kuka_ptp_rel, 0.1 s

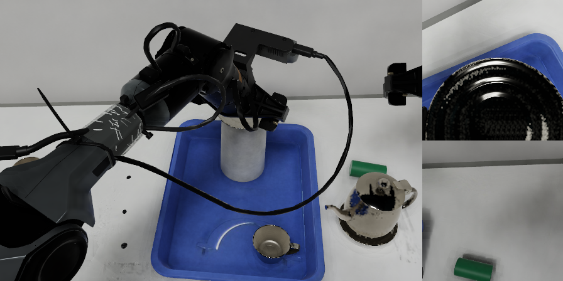R joints 2 104 -80 0 28 0, 489 -305 209, 67 0 -74, -1 -100 0, 99. L joints -34 142 -139 4 55 -6, 519 -50 152, 49 -29 -82, -52 -86 0, 93. Camera 13 -1 620, 68 1 -73, -1 -100 -3

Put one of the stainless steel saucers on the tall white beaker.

R: GRIP(99.6)
L: PTP_REL {A1 0.02, A2 0.25, A3 -0.26, A4 -0.02, A5 -0.04, A6 0.02}
L: GRIP(78.7)
